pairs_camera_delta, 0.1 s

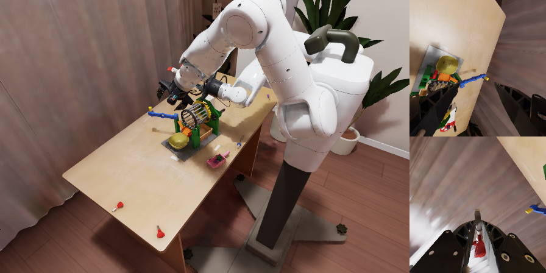R -59 -274 1115, -85 -41 34, -43 90 3, 10. L -149 -141 981, -47 37 80, -82 -52 -24, 74. Camera 856, 0 -72 -69

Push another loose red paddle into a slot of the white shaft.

R: position x=+0 y=+0 z=+0 rotation rx=+0.1 ry=+0.0 rz=+0.1 grip=-10 | L: position x=-10 y=+19 z=-4 rotation rx=-1.4 ry=+0.7 rz=+0.0 grip=+1
